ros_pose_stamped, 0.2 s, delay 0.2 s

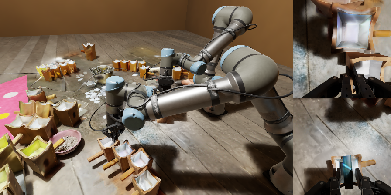R 400 -257 140, 14 29 -95, 94 -33 4, 37. L 711 -66 97, 11 5 -99, 90 42 12, 9. Camera 686 498 681, -20 -82 -53, -97 23 0
right_pose: {position: {x: 0.4000, y: -0.2570, z: 0.1397}, orientation: {x: -0.804, y: -0.572, z: -0.143, w: 0.077}}
right_gripper: {position: 0.0366}
left_pose: {position: {x: 0.7115, y: -0.0658, z: 0.0972}, orientation: {x: 0.535, y: 0.843, z: 0.049, w: 0.032}}
left_gripper: {position: 0.0089}

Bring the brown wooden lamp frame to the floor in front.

right_pose: {position: {x: 0.3871, y: -0.3119, z: 0.2092}, orientation: {x: -0.803, y: -0.573, z: -0.147, w: 0.073}}
right_gripper: {position: 0.0791}
left_pose: {position: {x: 0.6632, y: -0.1122, z: 0.1232}, orientation: {x: 0.535, y: 0.843, z: 0.049, w: 0.033}}
left_gripper: {position: 0.0000}
